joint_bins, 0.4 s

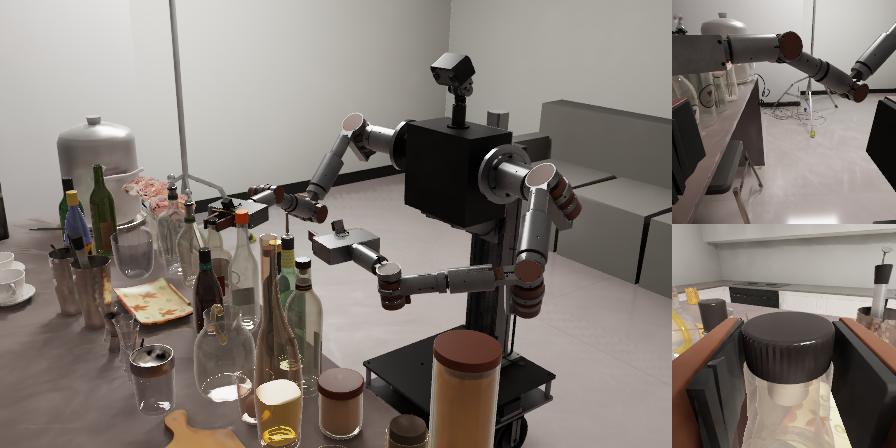R joints -43 95 85 -70 11 28 -8, 900 -34 225, 91 42 -1, 42 -91 0, 32. L joints -139 -50 151 -75 21 -54 -79, 671 148 209, -6 -100 0, -100 6 0, 72. Torso joints 465. Base. Camera 1592 1538 842, -53 -77 -34, -82 57 0

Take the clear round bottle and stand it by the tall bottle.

133 126 123 126 125 134 139 72 128 128 128 128 128 128 128 255 128 128 128 128
